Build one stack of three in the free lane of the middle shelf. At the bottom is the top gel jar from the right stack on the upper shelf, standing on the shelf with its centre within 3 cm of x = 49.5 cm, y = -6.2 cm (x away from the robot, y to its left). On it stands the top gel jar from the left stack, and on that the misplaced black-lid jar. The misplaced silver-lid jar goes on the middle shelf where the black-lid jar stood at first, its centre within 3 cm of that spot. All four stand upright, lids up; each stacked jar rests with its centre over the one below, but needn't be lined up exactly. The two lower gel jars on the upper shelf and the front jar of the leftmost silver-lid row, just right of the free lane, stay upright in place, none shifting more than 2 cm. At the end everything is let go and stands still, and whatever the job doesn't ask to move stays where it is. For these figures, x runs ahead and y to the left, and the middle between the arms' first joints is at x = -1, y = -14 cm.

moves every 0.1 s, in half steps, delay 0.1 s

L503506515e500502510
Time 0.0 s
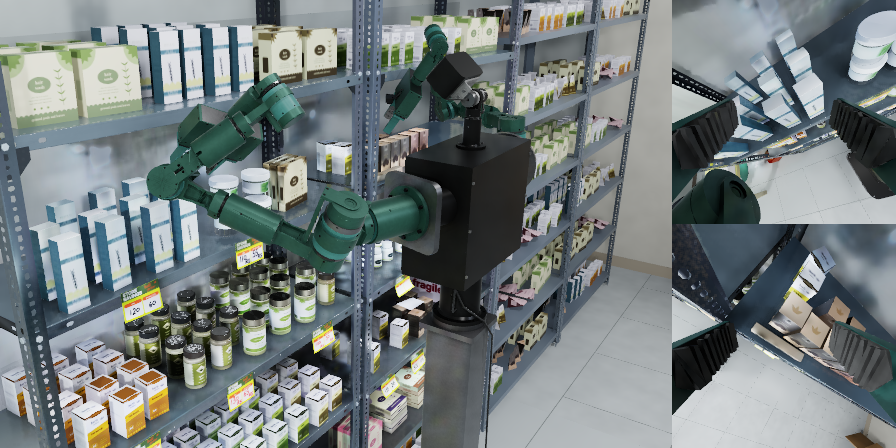C520 R541618798454582533508467594080e590609813 L419603616438565544577539551080e417599574

R499496498 L514522554499498496500e505508538
R499496498 L531548601500498490500e511520573
L553580642502500486500e519538605
L581608666504502485500e533556624
L609630670504504482500e548572634
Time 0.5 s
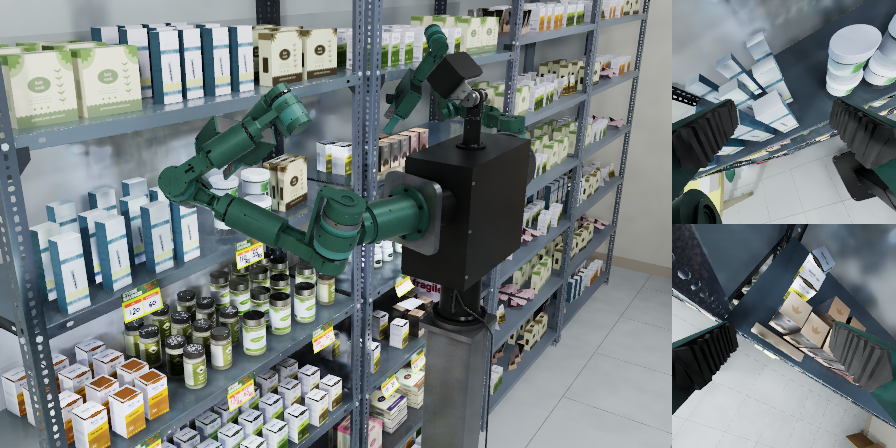C520 R541618798454582533508467594080e590609813 L428615640443568546579530554080e420606589

L640650665508508480500e564588632
L661654643509512479500e576598618
L674642613508516477500e582598599
L664618579506514478500e578584577
L635588550506512481500e565564552
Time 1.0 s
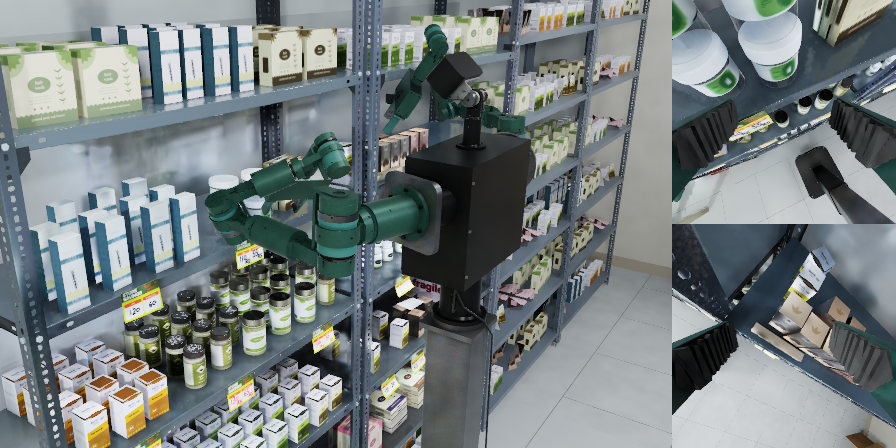C520 R541618798454582533508467594080e590609813 L467652678462573556587507549080e436628619

L588554525503508488500e541540529
L535522507e515514511
L506504501
hold
hold
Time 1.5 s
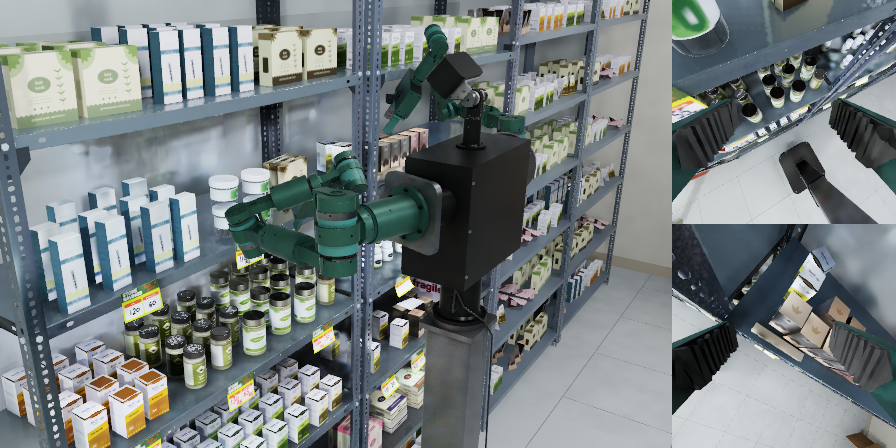C520 R541618798454582533508467594080e590609813 L482662683471574560589499545080e445637625

hold
L498510504498498501500e504502502
L488534511497486500500e508518501
L475568520496472498500e516538501
L463602524496460498500e522556499
L451628521497452502500e529572496
L444648511500450510500e537582493
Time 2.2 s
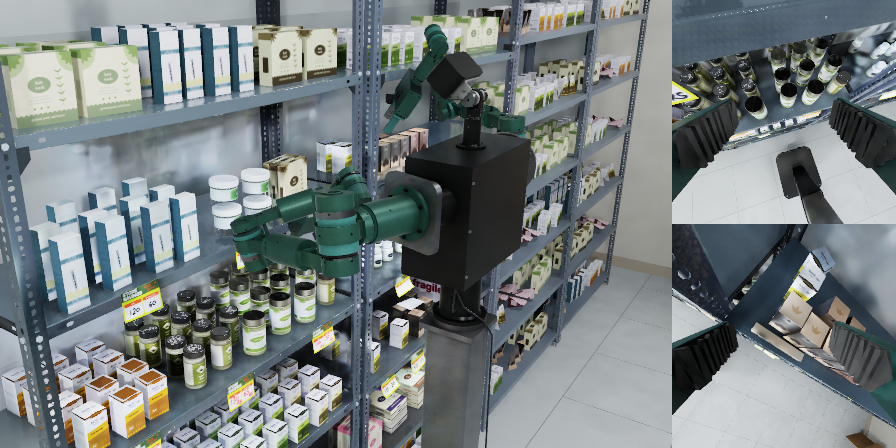C520 R541618798454582533508467594080e590609813 L475679688457576549575500566080e448646625

L440660496504450519500e545590487
L441660483508456529500e553594481
L451648474512466533500e557592476
L463626470517478537500e560586471
L481608467519490540500e563582467
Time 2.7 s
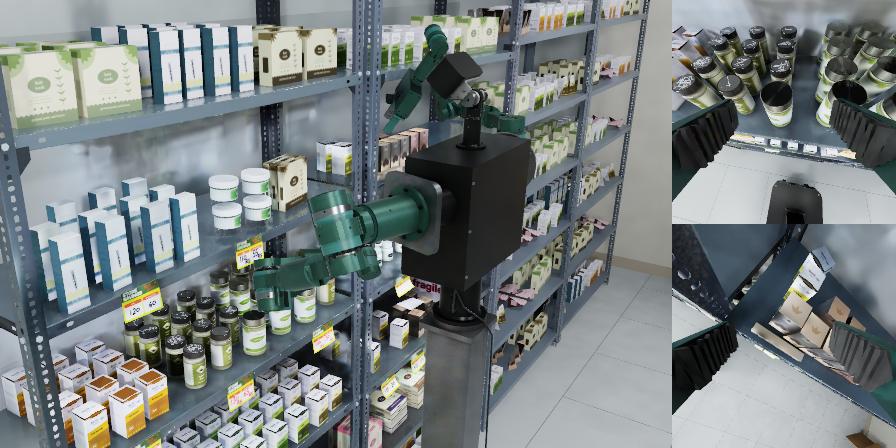C520 R541618798454582533508467594080e590609813 L460719685426559532543505590080e461669620

L500588470519500536500e561572465
L515566477521508532500e557560466
L524546482519514526500e546548469
L525532490513514518500e535534477
L516518495507508510500e522518486
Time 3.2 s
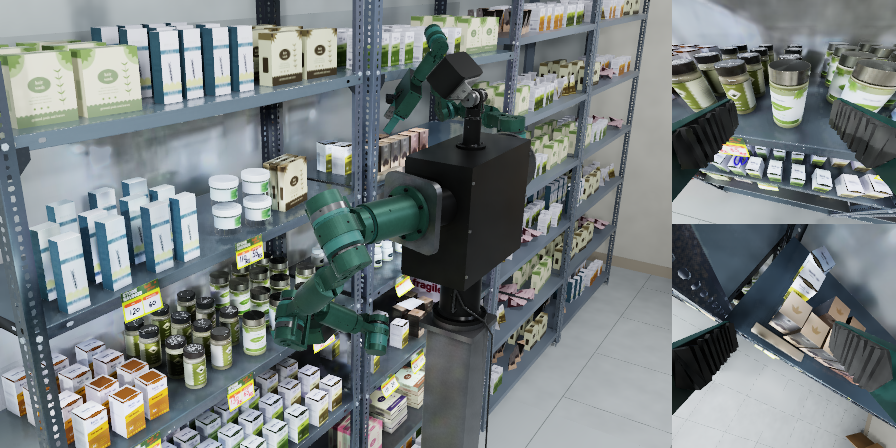C520 R541618798454582533508467594080e590609813 L461738678414528543545501589080e474685612

L508506497e509506496
hold
hold
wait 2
R498492494500498503500e504492499
R494474472503494510500e516470501
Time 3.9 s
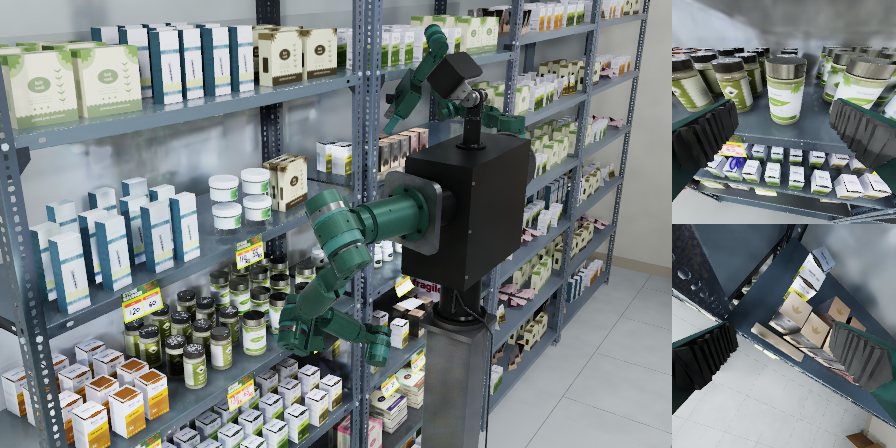C520 R541618798453582533508467594080e591608813 L463739678414525545547500588080e477688610

R498456442502490520500e531446502
R510452419499486523500e548432502
R525464405496484518500e560426501
R542482401489486513500e568430498
R552500408486490508500e566442496
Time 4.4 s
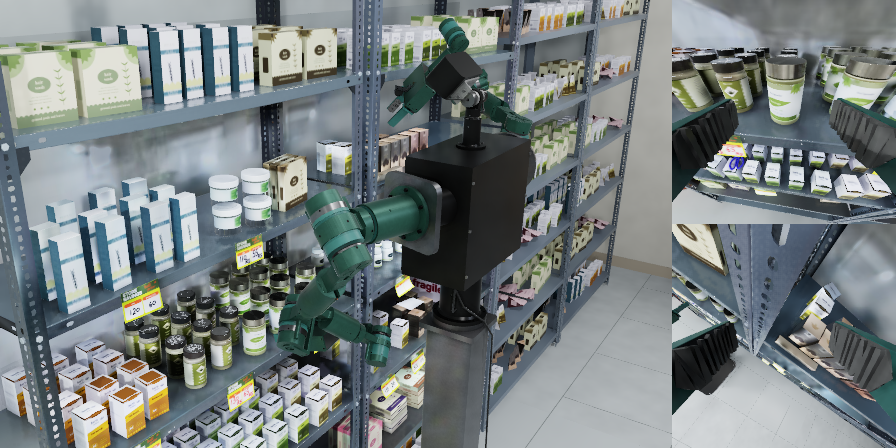C520 R543609779437574525503470595080e601594813 L463739678414525545547500588080e477688610

R550510429487494502500e555458497
R532510459492496499500e535476497
R512504486e513492498
R503500498
hold
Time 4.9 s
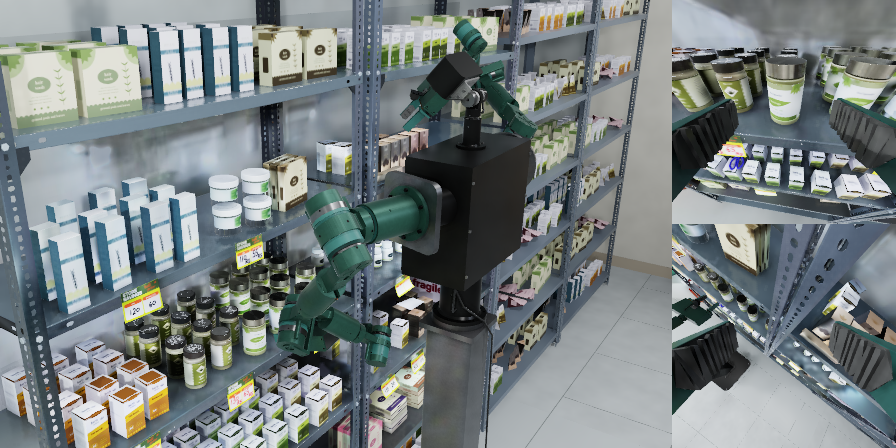C520 R552610766435575516499478598080e610586813 L463739678414525545547500588080e477688610

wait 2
R490500493498500501500e493498497
R463498473492500503500e474492492
R429496443485498503500e450484479
R396496418480498507500e428478468
R372502398479500508500e411476456
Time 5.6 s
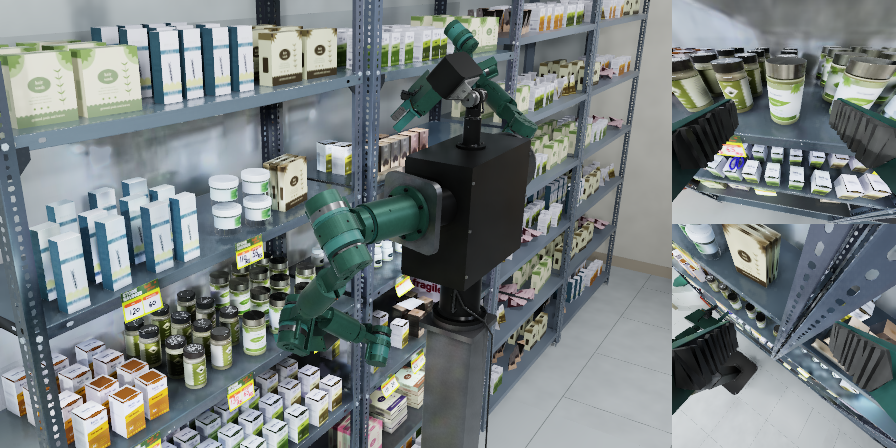C520 R541610757433574510499486599080e603584809 L463739678414525545547500588080e477688610

R358512386479498508500e402474443
R346522377483498510500e398476431
R344534374487500512500e396478418
R352546375491498514500e403482410
R366554380497496517500e413486407
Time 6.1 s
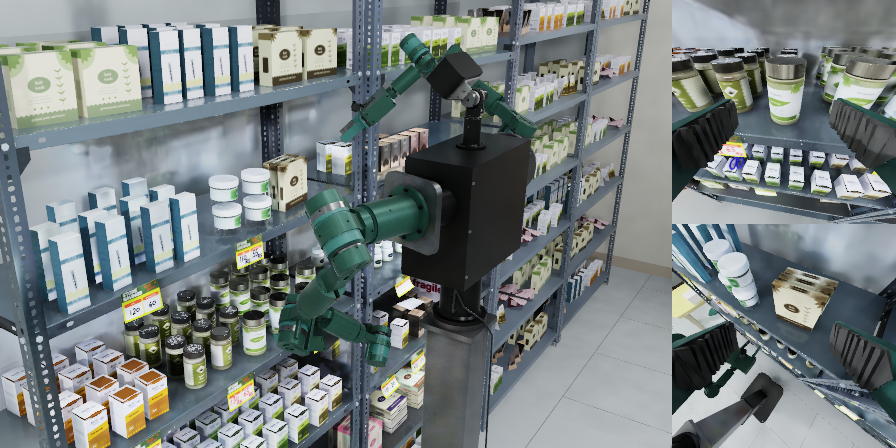C520 R501614726425566498500504600080e579578792 L463739678414525545547500588080e477688610

R382554388503492518500e425488406
R402550398505488516500e439492413
R424544416505488516500e454496427
R451534436505490511500e466498443
R472520461505494506500e481500464
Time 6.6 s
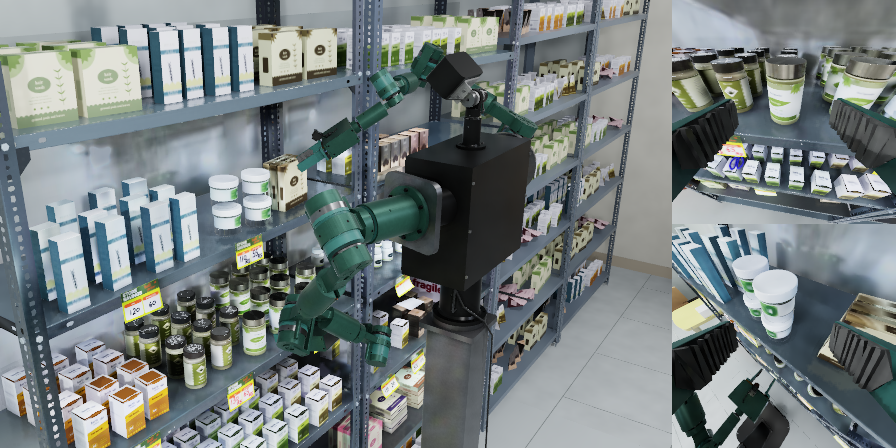C520 R474626701416554492492502600080e562575772 L463739678414525545547500588080e477688610

R491508484e492500486
R500502497
hold
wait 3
R488508501 L491508504500504500500
R478514501 L481514509500508500500
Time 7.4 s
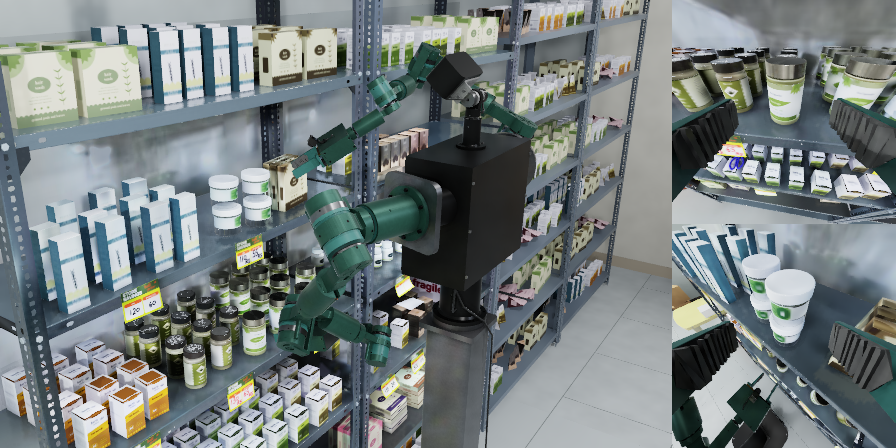C520 R471628697415553491490500600080e560576767 L463740678415525546548500588080e476687610

R478516501 L481516509500508500500
R484512499 L484512505500506500500
R484512499 L485512506500506500500
R478514501 L479514508500508500500
R477516502 L479516508500510500500
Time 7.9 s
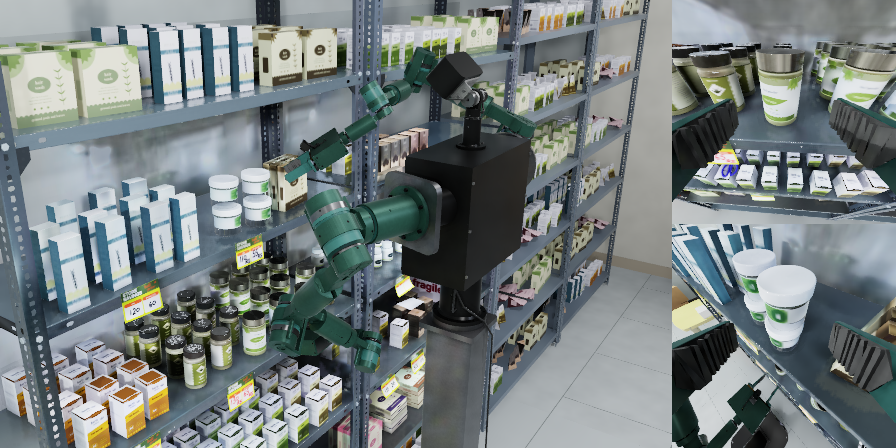C520 R466631698415553492491500600080e557579767 L459743680418525552554499584080e472687609

R483514500 L482514506500508500500
R483514500 L483514507500506500500
R478514501 L481516509500508500500
R477516502 L479516508500510500500
R481514501 L482514506500508500500
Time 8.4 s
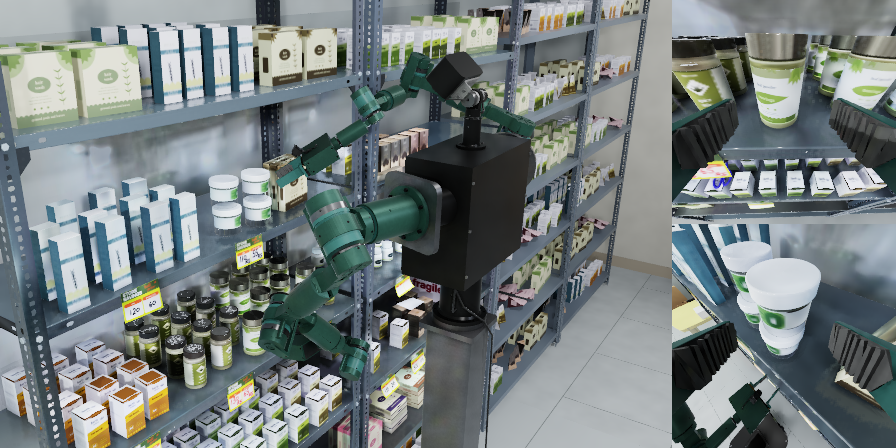C520 R460635698415553492491500600080e555583766 L454747683423525558560499580080e468686607

R482514499 L480512507501506502500
R479514498 L480514510500508500500
R477514499 L480514510498508501500
R483508500 L483510507
R482506499 L484508509500504500500
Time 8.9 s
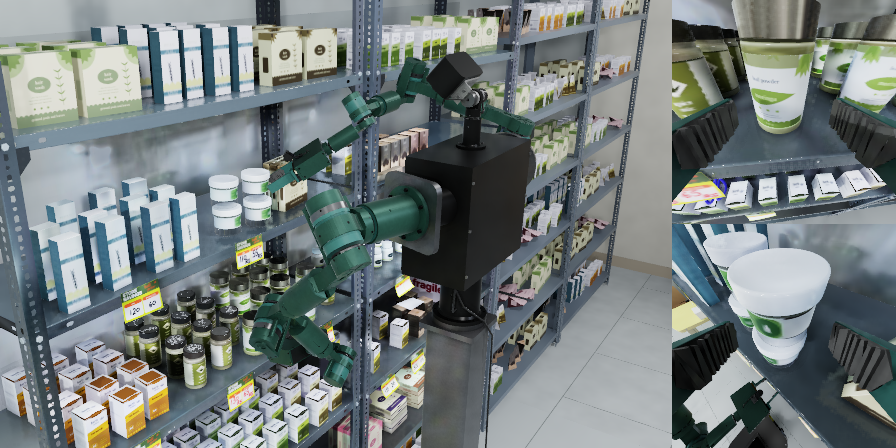C520 R455638698415553492491500600080e552586764 L449751685427525563565500576080e464685605

R477506499 L481506514
R482506499 L483504510
R480502497 L485502513
R478500496 L482500516
R476502498 L480500517e494500495
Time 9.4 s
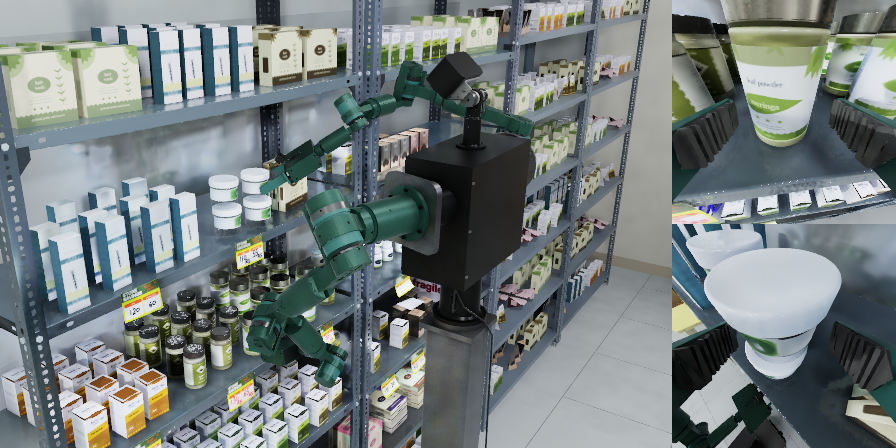C520 R449639698415553492491500600080e550589762 L445752688428525565567500575080e463685606

R476502498 L480500517e495502494
R476500495 L483500517
R476500495 L483500517
R488502497500500500478 L490500510500502500473
R497502500500500500478 L497500502500502500473
